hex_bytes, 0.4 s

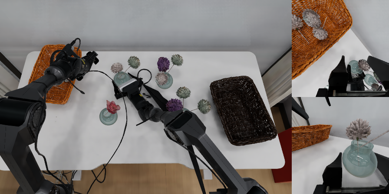R -105 873 506, -55 15 82, 83 0 55, 80. L -235 757 503, 4 84 54, 70 -41 58, 69. Camera 907, 1 90 43, 100 -1 0

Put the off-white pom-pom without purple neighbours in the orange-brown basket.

8008008008008008004FC65097185B75E7729444D7
